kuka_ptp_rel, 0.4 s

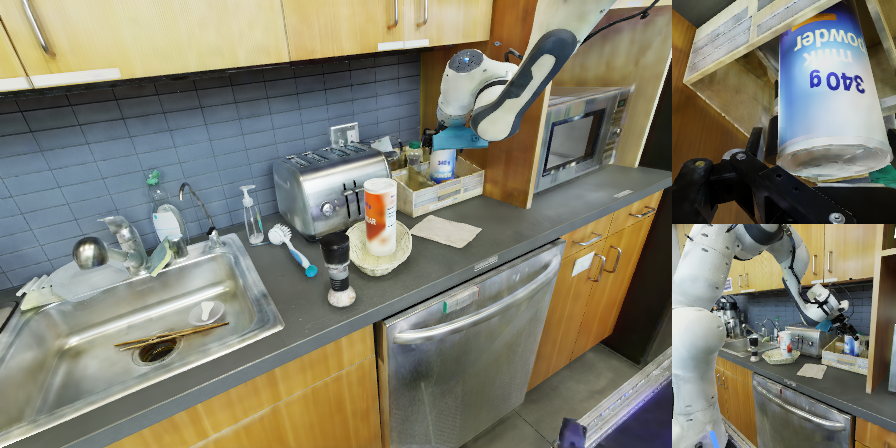R joints 0 23 -12 -110 -55 164 76, 733 -145 171, 53 -39 -75, 60 80 1, 87. Camera -13 612 450, 81 -38 -44, -47 -88 -10

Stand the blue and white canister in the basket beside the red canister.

PTP_REL {A1 -0.11, A2 -0.16, A3 0.12, A4 -0.11, A5 -0.04, A6 -0.07, A7 -0.03}
